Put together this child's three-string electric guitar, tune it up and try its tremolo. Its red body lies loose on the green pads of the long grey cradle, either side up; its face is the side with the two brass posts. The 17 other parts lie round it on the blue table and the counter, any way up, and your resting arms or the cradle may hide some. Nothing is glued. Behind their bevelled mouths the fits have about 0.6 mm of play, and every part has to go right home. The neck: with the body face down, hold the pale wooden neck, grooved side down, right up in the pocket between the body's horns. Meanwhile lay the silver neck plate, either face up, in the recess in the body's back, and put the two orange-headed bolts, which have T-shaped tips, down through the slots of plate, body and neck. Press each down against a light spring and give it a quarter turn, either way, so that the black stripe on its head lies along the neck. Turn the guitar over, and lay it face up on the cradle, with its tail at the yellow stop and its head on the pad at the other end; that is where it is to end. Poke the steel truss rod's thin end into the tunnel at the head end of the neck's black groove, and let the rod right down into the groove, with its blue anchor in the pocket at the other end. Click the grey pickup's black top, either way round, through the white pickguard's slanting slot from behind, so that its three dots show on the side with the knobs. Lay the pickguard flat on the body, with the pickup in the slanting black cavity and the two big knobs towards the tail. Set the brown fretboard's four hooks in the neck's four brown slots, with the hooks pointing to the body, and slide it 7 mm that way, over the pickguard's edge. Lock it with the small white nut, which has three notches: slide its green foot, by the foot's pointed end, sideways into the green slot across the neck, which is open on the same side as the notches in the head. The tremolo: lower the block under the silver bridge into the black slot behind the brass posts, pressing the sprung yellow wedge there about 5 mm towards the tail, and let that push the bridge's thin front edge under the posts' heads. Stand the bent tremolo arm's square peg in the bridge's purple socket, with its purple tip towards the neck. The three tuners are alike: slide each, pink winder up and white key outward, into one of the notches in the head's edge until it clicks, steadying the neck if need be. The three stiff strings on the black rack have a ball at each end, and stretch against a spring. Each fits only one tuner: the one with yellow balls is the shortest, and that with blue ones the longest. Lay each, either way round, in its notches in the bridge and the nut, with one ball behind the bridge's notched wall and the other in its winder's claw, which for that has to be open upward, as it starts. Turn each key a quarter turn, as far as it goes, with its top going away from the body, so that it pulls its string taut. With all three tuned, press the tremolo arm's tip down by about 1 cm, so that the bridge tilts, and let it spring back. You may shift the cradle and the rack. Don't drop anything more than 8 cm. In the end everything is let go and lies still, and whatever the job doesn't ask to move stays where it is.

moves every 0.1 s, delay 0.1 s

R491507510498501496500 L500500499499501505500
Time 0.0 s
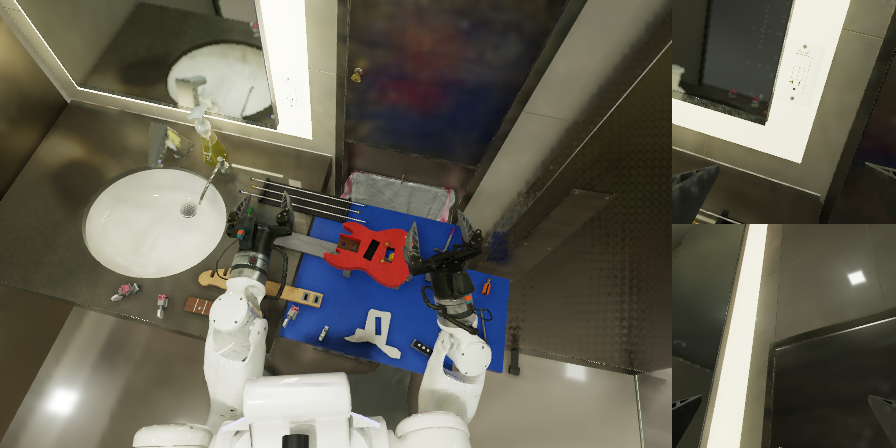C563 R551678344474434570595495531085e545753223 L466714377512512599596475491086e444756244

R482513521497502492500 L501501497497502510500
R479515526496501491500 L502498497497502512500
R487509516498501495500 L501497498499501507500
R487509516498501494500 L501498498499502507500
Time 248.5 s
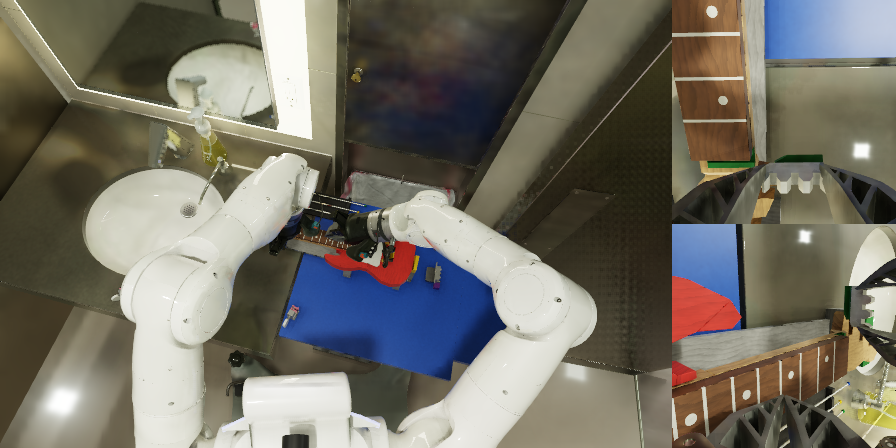C563 R498744364428567519435426518000e577648293 L469745361484599504474500403034e451637292

R500505502
R500506501
R500506501
R500504501
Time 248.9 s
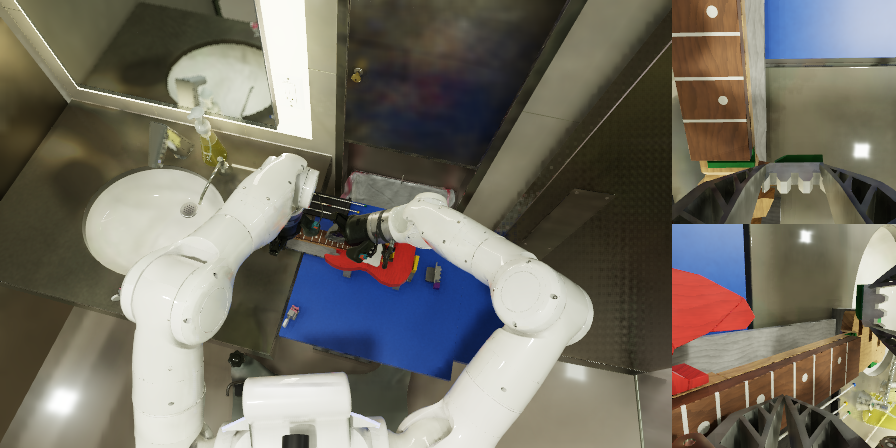C563 R498747364428567519435426518000e577649294 L469745361484599504474500403034e451637292

R500503500
R501503500
R501503500
R501503499
R501503499
R501503499
R502503499
R502503499
R501503499
R501502499
R502502499
R502502499
R501502499
R501502499 L500501503
R502502499 L501502506
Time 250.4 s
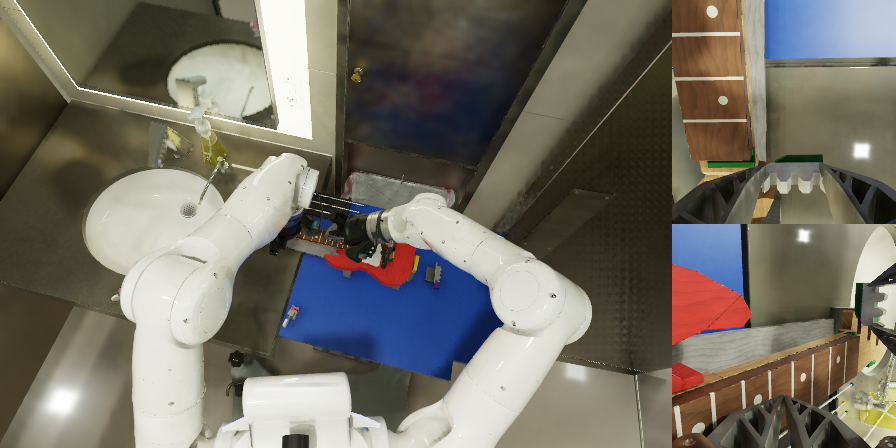C563 R497747365428567519436425517000e577650294 L469745361484599504475500403034e451637293

R502502499 L501502506
R501502499 L501502505
R501502499 L501503505
R502502499 L501503503
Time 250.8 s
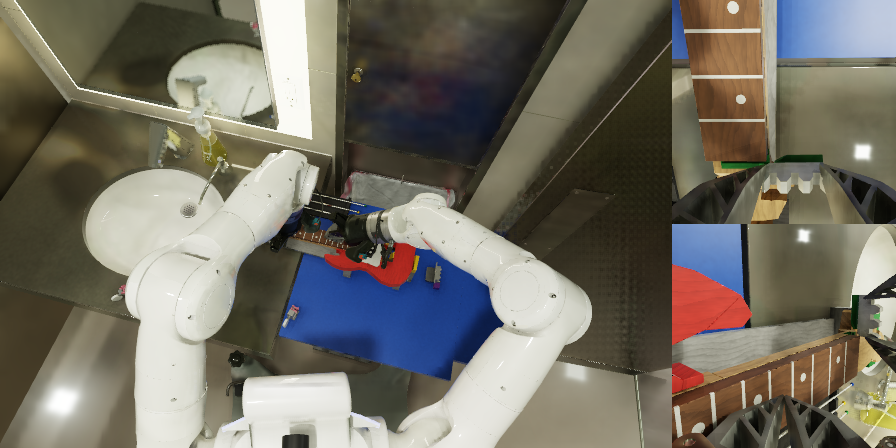C563 R497747365428567519436425517000e577650294 L470745363485599505475501403034e451639294

R502502499 L501502501
R501502499 L501501500
R501502499 L501502499e496503503
R502502499 L501502499e495503503
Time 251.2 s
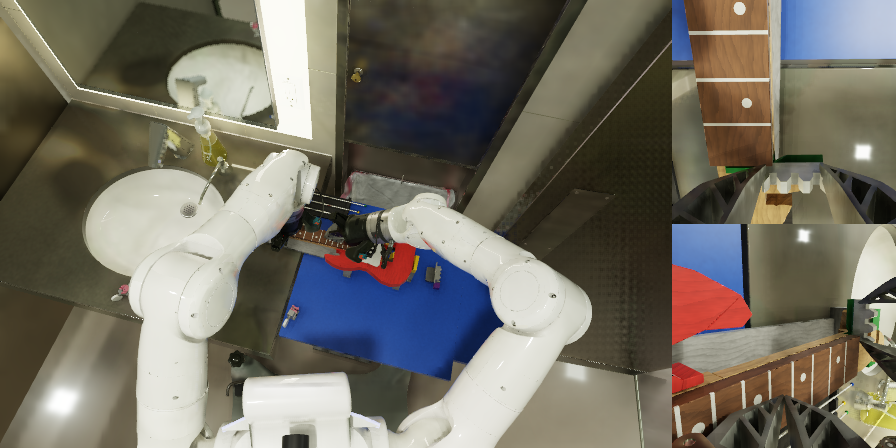C563 R497747365428567519436425517000e577650294 L470746364484599504475500403034e452640295

R502502499 L501502499
R501502499
R501502499
R502502499
R502502499
R501502499
R501502499
R502502499
R502502499
R501502499
R502502499
R502502499
R501502499
R502502499 L502501499
R502502499 L503500499
R501502499 L503500499
R501502499 L503501499
R502502499 L503501499
R502502499 L503500499
R502502499 L503500499
R501502499 L503501499
R501502499 L503501499
R502502499 L502500499
R502502499 L502500499
R502502499 L503501499
R502502499 L503501499
R501502499 L502500499
R501502499 L502500499
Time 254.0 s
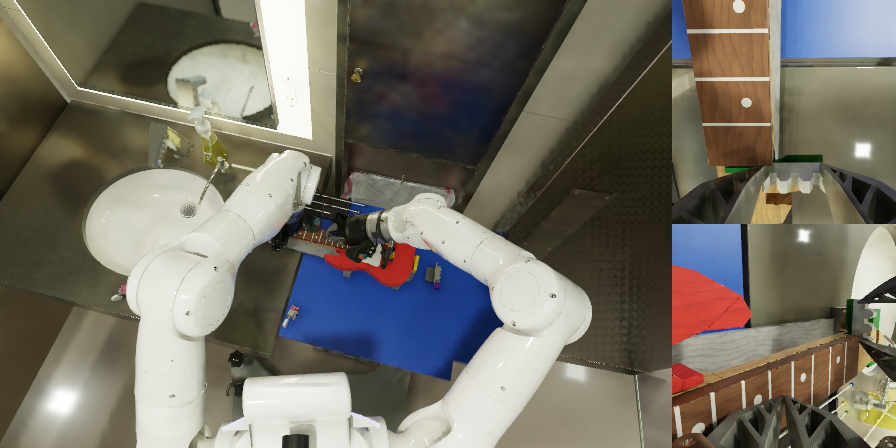C563 R497747365428567519436425517000e577650294 L470746364484599505475500403034e451640295

R502502499 L502500499
R502502499 L502500499
R502502499 L502499499
R501502499 L501498499
R501502499 L501498499
R502502499 L501498499
R502502499
R501502499
R501502499 L500500499
R502502499 L500502500
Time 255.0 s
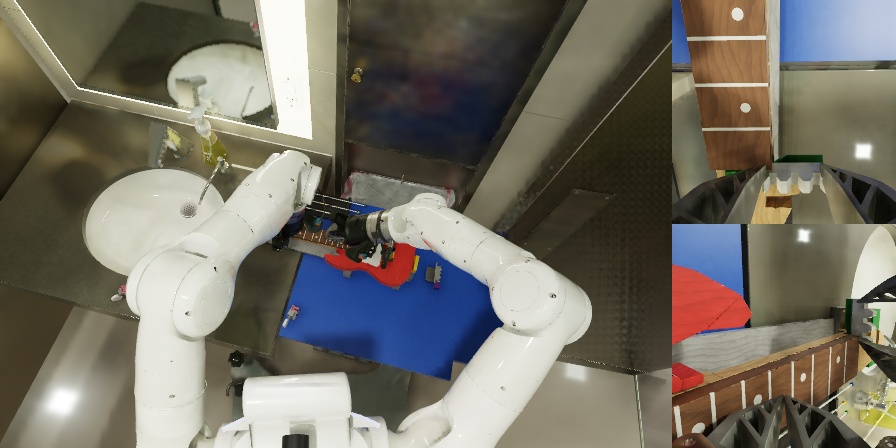C563 R497747365428567519436425517000e577650294 L471746364484599504474500403034e451640295

R502502499
R501502499
R501502499
R502502499
R502502499
R502502499
R502502499
R501502499
R501502499
R501502499
R501502499
R501502499
R501502499
R501502499 L499501501499500499490
R501502499 L499501502
R501502499 L500501503
R501502499 L500501504500500499490
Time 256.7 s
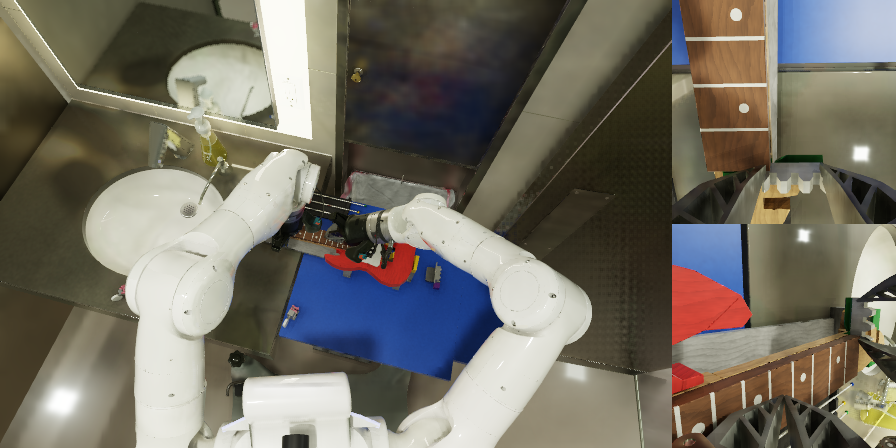C563 R497747365428567519436425517000e577650294 L471746364485599503475499403034e450640296

R501502499 L500501505
R501502499 L501501506
R501502499 L501501507
R501502499 L501501508
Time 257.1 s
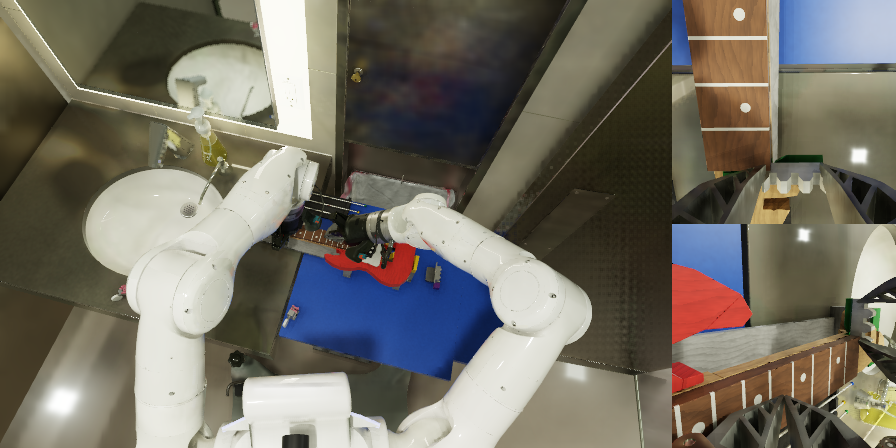C563 R497747365428567519436425517000e577650294 L471746364486599502475498403034e450641297

R501502499 L501501507
R501502498 L500501503
R501502498
R501502498
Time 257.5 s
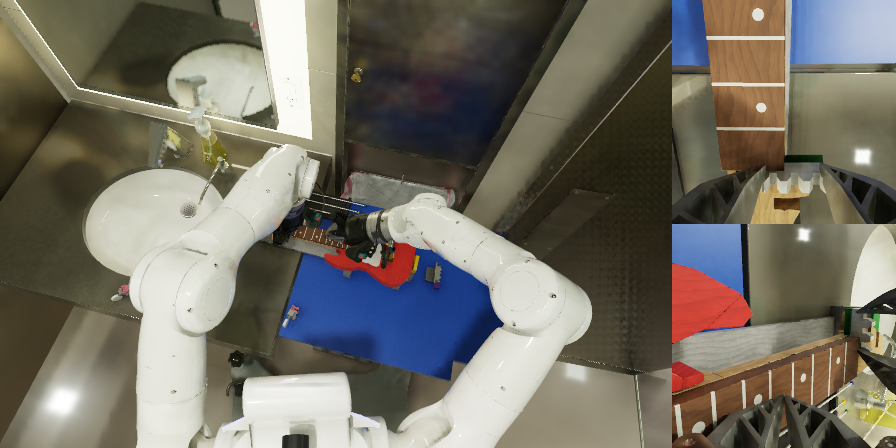C563 R497747365428567519436425517000e577650294 L471746366486599503475500403034e450642297

R501502498
R501502498
R501502498
R501502498
R501502498
R501502498
R501502498
R501502498
R501502498
R501502498 L500501504
R501502498 L501501507
R501502498 L501501509
R501502498 L501501508
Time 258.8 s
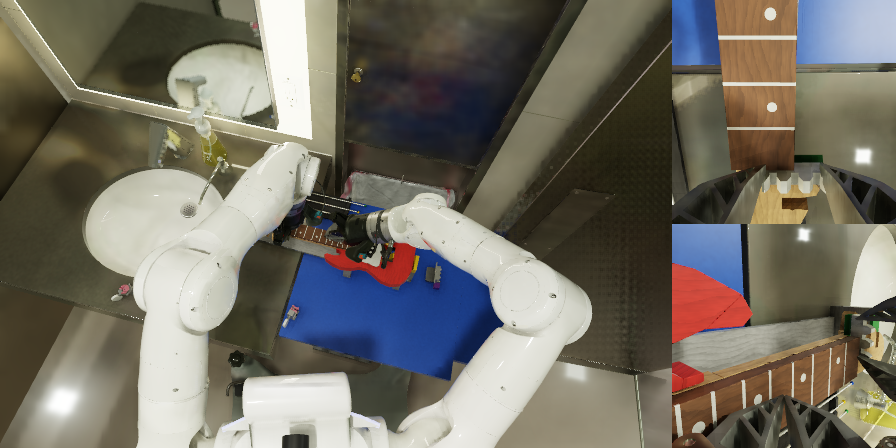C563 R497747365428567519436425517000e577650294 L472746368486599503475500403034e451644298

R501502498 L501501506
R501502498 L501501506
R501502498 L501501507
R501502499 L501501507
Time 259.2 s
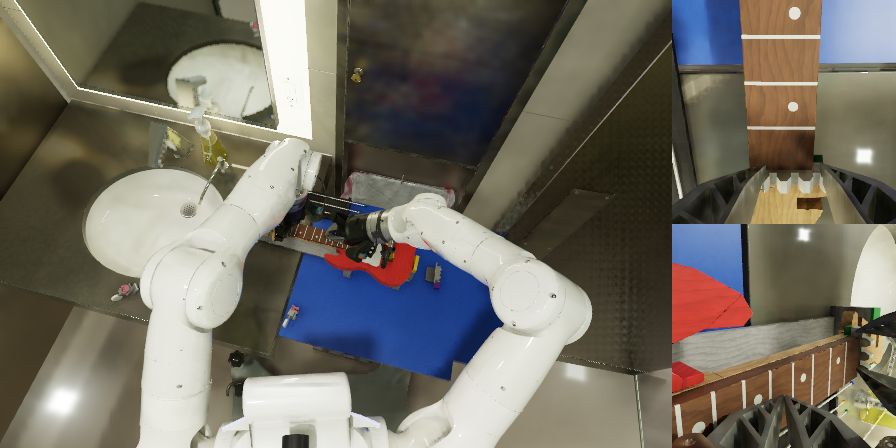C563 R497747365428567520436425517000e577650294 L472746370486599503475500403034e452646299

R501502499 L500501504
R501502499
R501502499
R501502499
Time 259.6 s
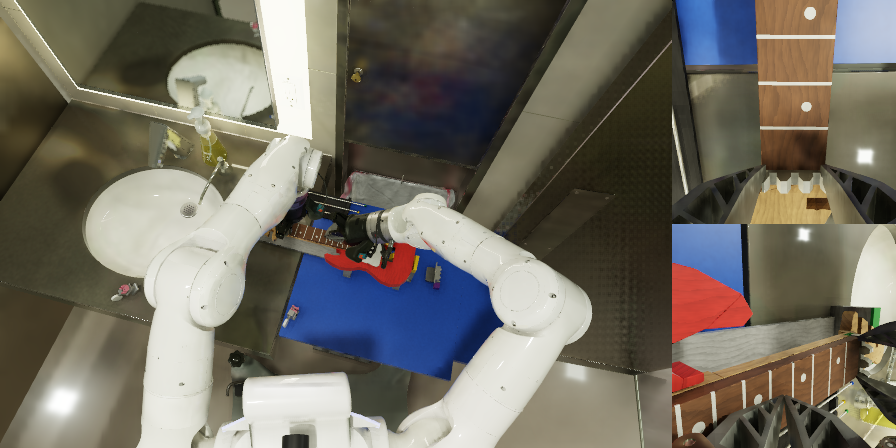C563 R497747365428567520436425517000e577650294 L473746372486599503475500403034e453647300

R501502499
R501502499
R501502499
R501502499
R501502499
R501502498
R501502498
R501502499
R501502499
R501502499 L499501502500501500490
R501502499 L500501503501502499490
R501502498 L499501503
R501502498 L500501502
R501502499 L500501502
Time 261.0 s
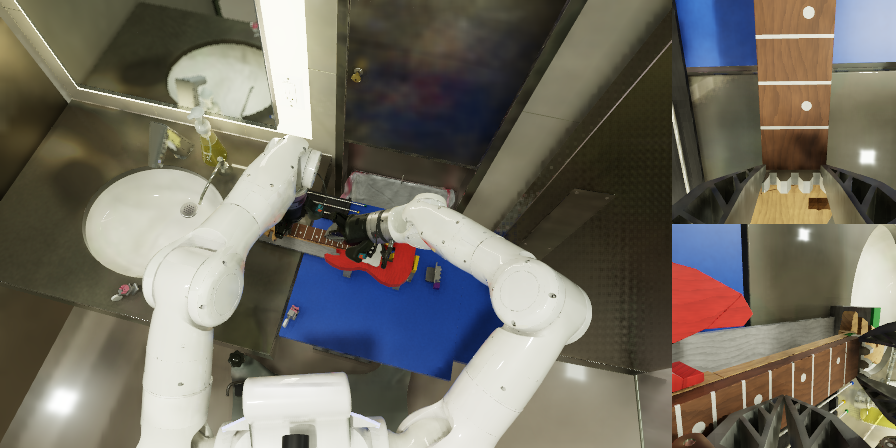C563 R497747365428567520436425517000e577650294 L473746372487599503473500404034e452647300

R501502499 L500501502
R501502498 L500501502
R501502499 L500501502
R501502499 L499501502
R501502498 L499501502
R501502499 L500501502
R501502499 L500501502
R501502498 L500501502
R501502499 L499501502
R501502499 L499501502
R501502499
R501502499 L499501500
R501502498 L499501500500501501514
R501502499 L499501501500500501512
R501502499 L499501501500500500509
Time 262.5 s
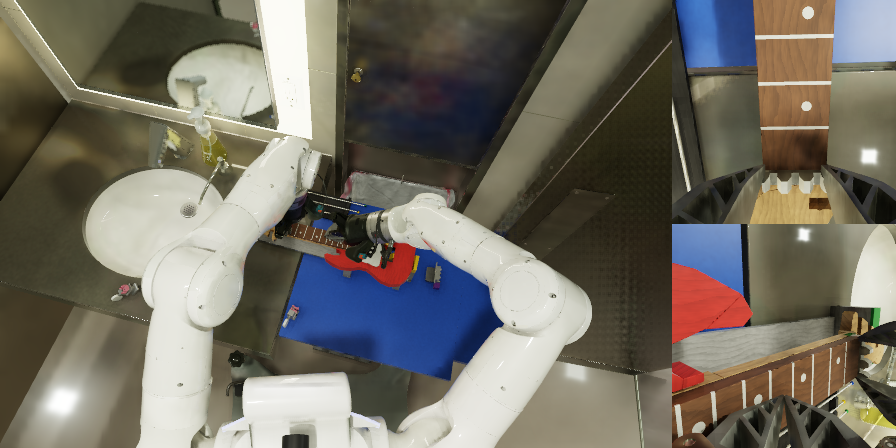C563 R497747365428567520436425517000e577650294 L473747372487599504473500404040e452647300

R501502499 L499498501
R501502499 L499498501
R501502499
R501502499
R501502499
R501502499
R501502499
R501502499
R501502499
R501502499
R501502499
R501502499
R501502499
R501502499
R501502499
R501502499
R501502499 L501488499
R501502499 L502476498
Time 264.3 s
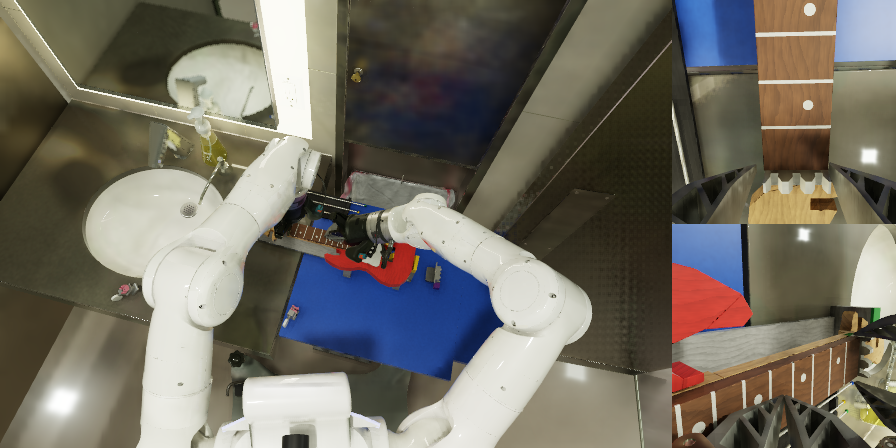C563 R497747365428567520436425517000e577650294 L472746372487599504473500404045e452646300

R501502499 L493479494503492499500
R501502499 L483490487505484498500
R501502499 L474501481505482498495
R501502499 L474506479504483498495
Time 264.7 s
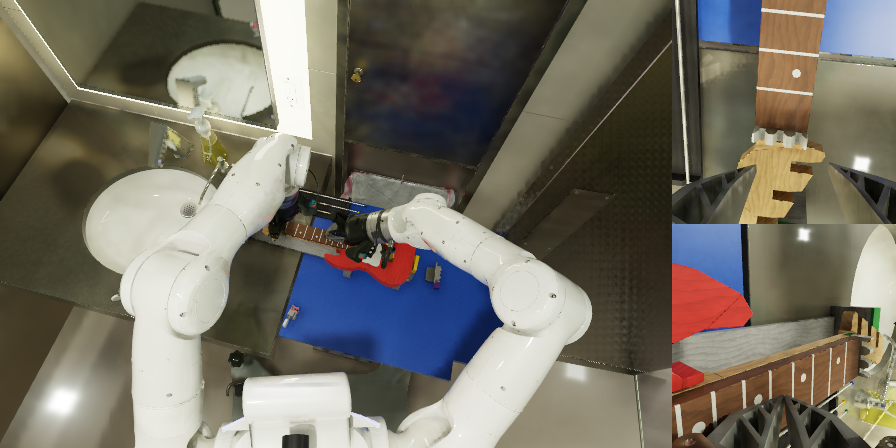C563 R497747365428567520436425517000e577650294 L468739369488599507488506401044e447639295

R501502499 L473507478504482498495
R501502499 L473507480504482498500e468487487
R501502499 L473507480504483498495e466491488
R501502499 L477507479504483497500
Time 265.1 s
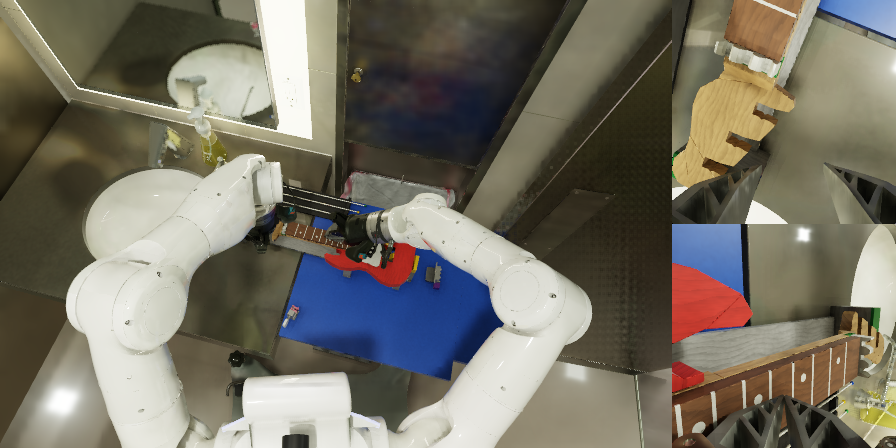C563 R497747365428567520436425517000e577650294 L456742362489599512515513402038e436632288

R501502499 L477506479504483497500
R501502499 L475506480504482497500
R501502499 L473507480504482497500
R501502499 L473507480504483496500
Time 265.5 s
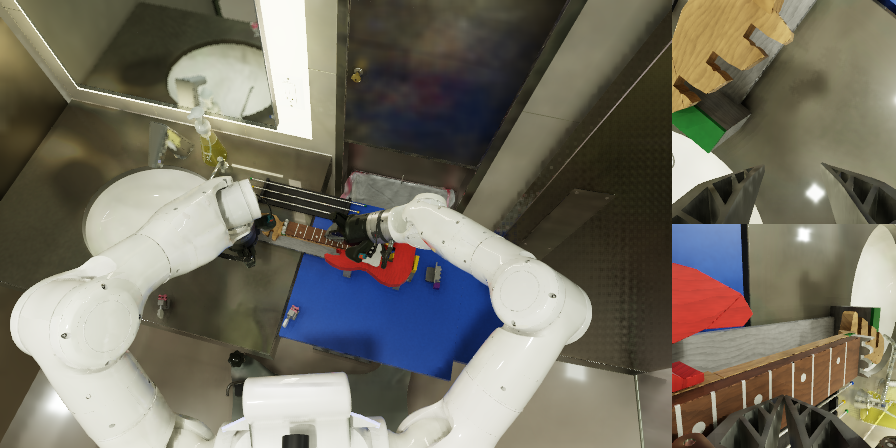C563 R497747365428567520436425517000e577650294 L446744355491598516541519411036e423629282

R501502499 L473507480503483496494e484492480
R501502499 L473506480503482496494e490491479
R501502499 L472505482504482497500
R501502499 L472506481504482496500
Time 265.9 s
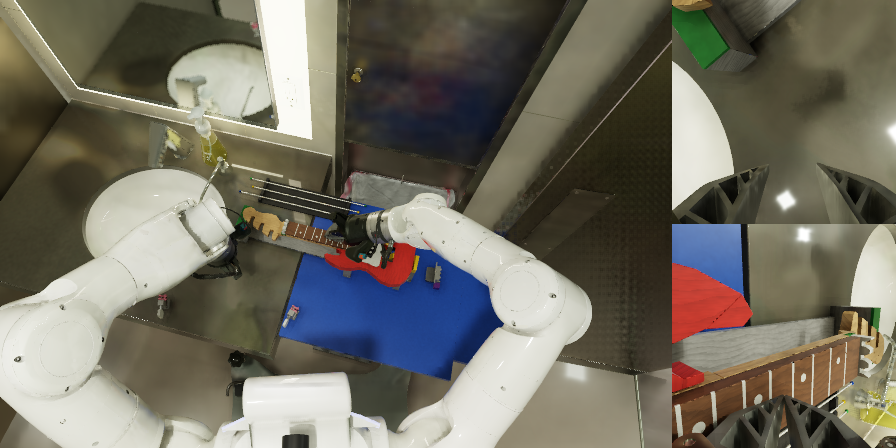C563 R497747365428567520436425517000e577650294 L436746348492598520564520426031e415627273

R501502499 L473506481504483495500
R501502499 L473506481503483495500
R501502499 L474506480503482495500e488497478
R501502499 L473506481504482495500e489498477
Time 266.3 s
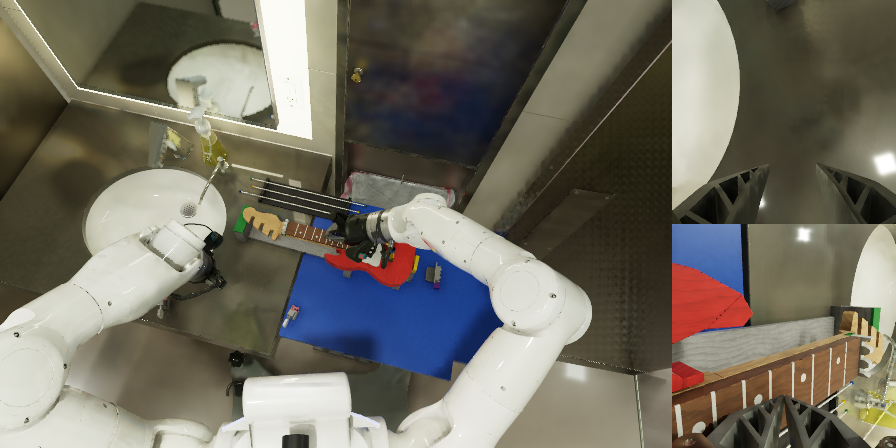C563 R497747365428567520436425517000e577650294 L425748341494597524582519446030e407626264

R501502499 L472506481504482495500
R501502499 L473507480503482494500
R501502499 L474506481503483494500
R501502499 L473506481503483494500
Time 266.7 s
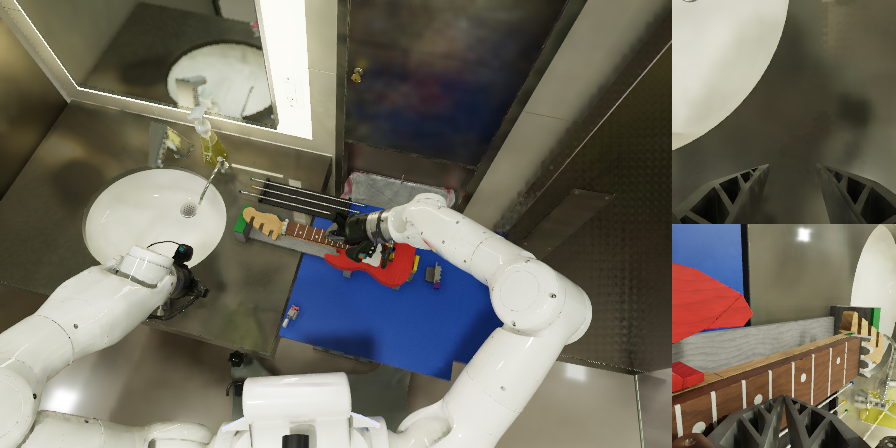C563 R497747365428567520436425517000e577650294 L414750333495596529595514471030e402626254

R501502499 L484504488502490497500
R501502499 L486504489501491497500
R501502499 L485503489502489496500
R501502499 L483504488502489496500
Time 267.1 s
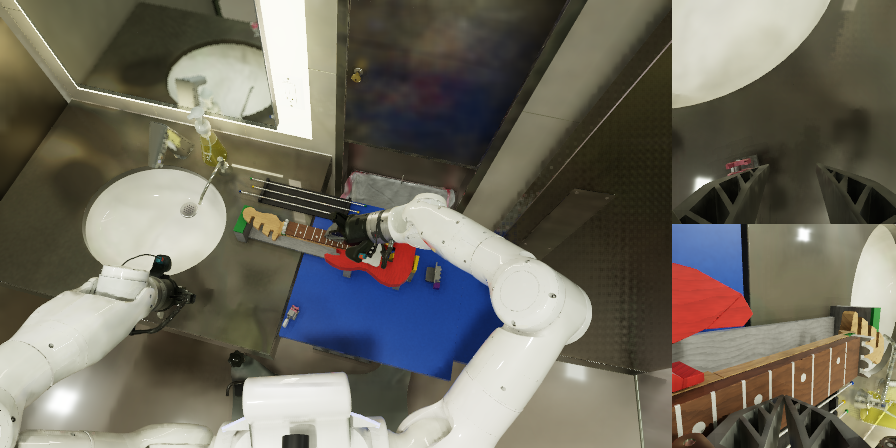C563 R497747365428567520436425517000e577650294 L406751328496595531599508488030e399627247

R501502499 L491502493501494498500
R501502499 L492502494500495498500
R501502499 L492502494501494498500
R501502499 L492502494501494498500
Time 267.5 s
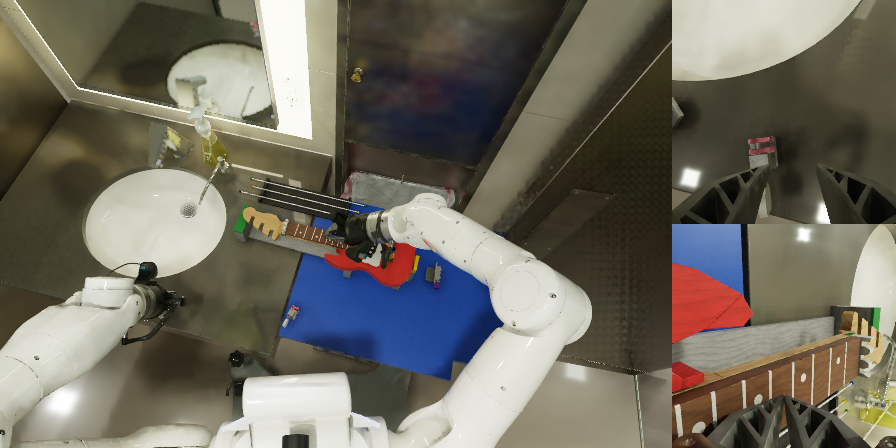C563 R497747365428567520436425517000e577650294 L402752326496594533600505498030e397628243

R501502499 L493502494500496498500
R501502499 L494502495500496498500
R501502499 L493501496501496498500
R501502499 L493501496501496498500
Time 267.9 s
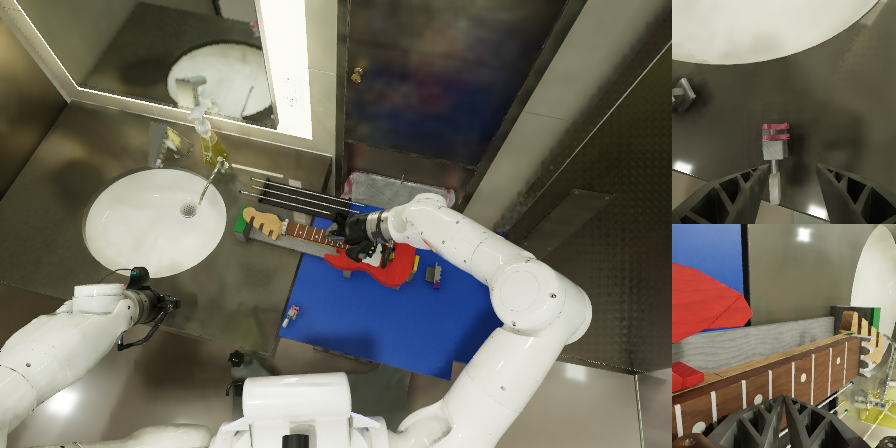C563 R497747365428567520436425517000e577650294 L399753323497594534600501505030e397628240

R501502499 L495501496501496499500
R501502499 L498501498
R501502499
R501502499
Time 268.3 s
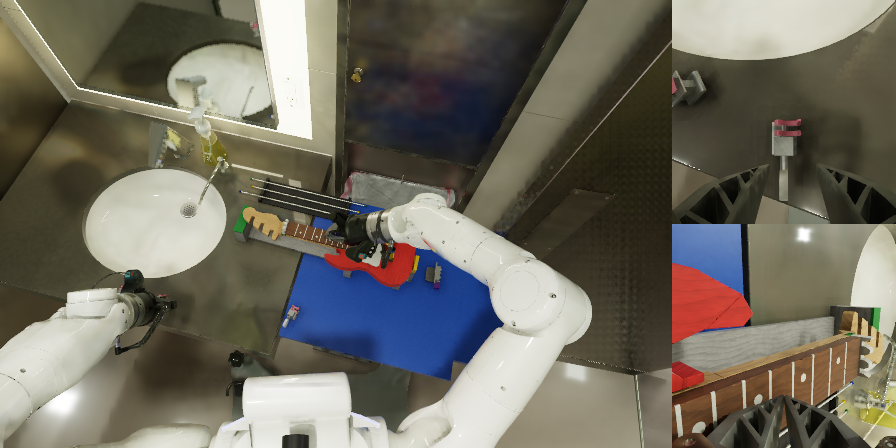C563 R497747365428567520436425517000e577650294 L398753323497594535600500509030e396629239

R501502499
R501502499
R501502499
R501502499
R501502499
R501502499
R501502499
R501502499
R501502499
R501502499
R501502499 L498509503
R501502499 L496516505
R501502499 L496516506
R501502499 L496512506
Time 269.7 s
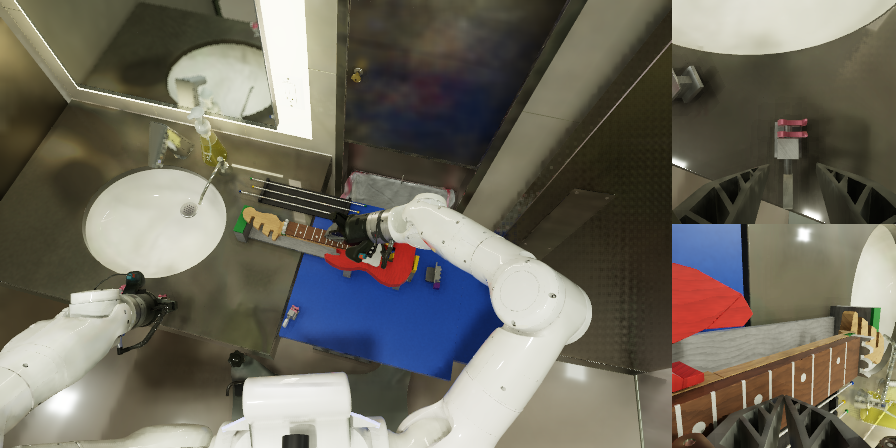C563 R497747365428567520436425517000e577650294 L397758323497594534600500509030e394630242

R501502499 L498510505
R501502499 L498508505
R501502499 L499505504
R501502499 L499505504
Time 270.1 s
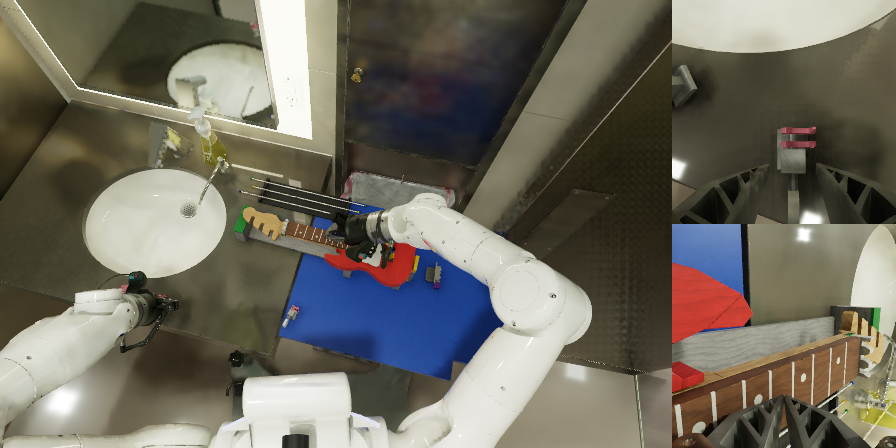C563 R497747365428567520436425517000e577650294 L396762325497594534600500509030e392633245

R501502499 L499506504
R501502499 L499506504
R501502499 L499505505
R501502499 L500503504
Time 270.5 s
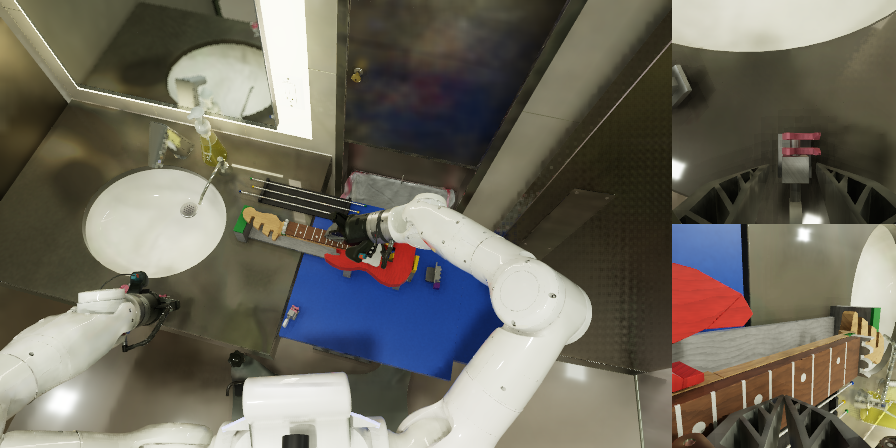C563 R497747365428567520436425517000e577650294 L396764326497594534600500509030e390634247

R501502499 L500501502
R501502499
R501502499
R501502499
R501502499
R501502499
R501502499
R501502499
R501502499
R501502499
R501502499
R501502499
R501502499 L500499500499500500470
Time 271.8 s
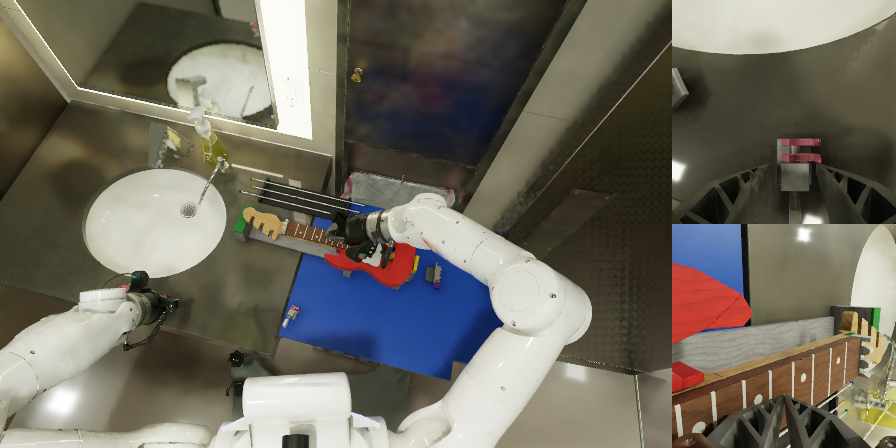C563 R497747365428567520436425517000e577650294 L396765326497594535600500509030e390635248

R501502499 L500499500499500500470
R501502499 L500500500500500500484
R501502499 L500500500500500500487
R501502499 L500500499500500500487
